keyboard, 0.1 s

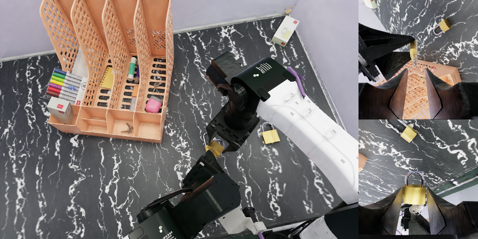R 99 602 157, -5 100 -8, 76 -1 -65, 37. L 65 572 107, 46 69 56, -44 73 -52, 27. Camera 753, -1 94 34, 100 1 0

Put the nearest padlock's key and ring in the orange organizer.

R> x37 L> d2 f3 w3
